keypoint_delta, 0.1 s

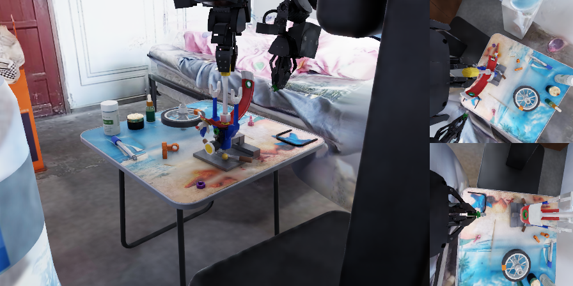R 189 298 1107, -17 97 -17, -70 0 72, 7. L 30 209 948, 1 100 0, 36 0 93, 24. Camera 461, 0 40 92, 100 0 0

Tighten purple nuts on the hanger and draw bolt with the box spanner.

R500500500495500505505500495 L501500500491501478507501523
